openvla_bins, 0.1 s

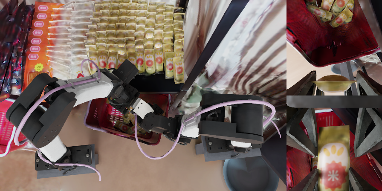R -19 61 864, -61 -29 73, 57 -81 15, 34. L -47 38 868, 31 38 87, 58 -80 14, 48. Camera 840, 0 -27 -96

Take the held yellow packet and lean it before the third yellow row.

128 128 128 128 128 128 91 128 128 128 128 128 128 130
